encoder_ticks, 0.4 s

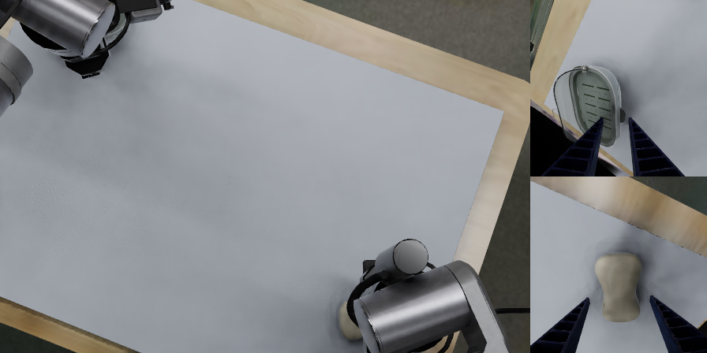R joints -16 -16 39 -93 -18 85 19, 228 -93 28, 0 0 -100, -92 -40 0, 77. L joints -37 39 -24 -53 39 62 134, 444 397 67, 21 9 -97, -77 -60 -22, 34. Camera 160 29 1125, 18 7 -98, 36 -93 0
1871,1865,2489,990,1844,3016,2263,77,1625,2489,1775,1446,2487,2756,3571,34

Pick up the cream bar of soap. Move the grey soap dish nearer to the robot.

1866,1866,2497,1021,1843,2989,2261,72,1606,2470,1772,1507,2487,2725,3594,29
